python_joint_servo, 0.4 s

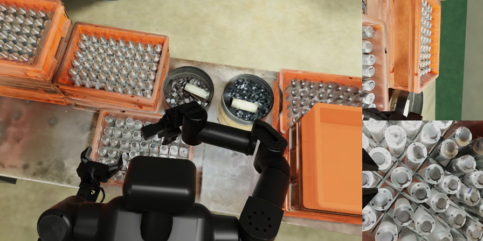R joints -60 -23 88 -101 2 40 67, 351 44 105, -17 26 -95, 83 56 0, 25. L joints 69 9 6 -149 8 3 -2, 259 233 233, 96 -13 -26, -13 -99 1, 107. Camera 5 -46 1314, 34 2 -94, 10 -100 1
right.servo_j([-1.039, -0.408, 1.535, -1.768, 0.042, 0.704, 1.172])
right.gripper.move(0.025)
left.servo_j([1.213, 0.155, 0.107, -2.599, 0.142, 0.054, -0.044])
left.gripper.move(0.107)

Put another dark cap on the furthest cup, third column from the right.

right.servo_j([-1.133, -0.428, 1.447, -1.777, -0.016, 0.740, 1.268])
